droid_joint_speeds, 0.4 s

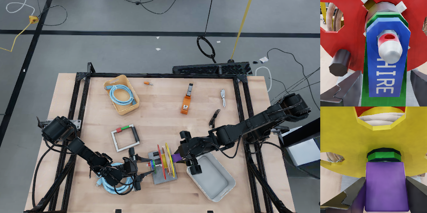R joints 20 87 49 -6 3 5, -127 -71 130, -18 69 -70, 97 24 -2, 34. L joints -38 116 40 57 -49 -15, -157 47 87, 22 -95 -24, -97 -23 1, 46. Camera -301 6 1029, 42 0 -91, 1 -100 0

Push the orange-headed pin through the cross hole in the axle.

[0.00, 0.00, 0.00, 0.00, 0.00, 0.00, 0.72, -0.32, -1.00, -0.28, -1.34, -0.48, -1.06, 0.43]
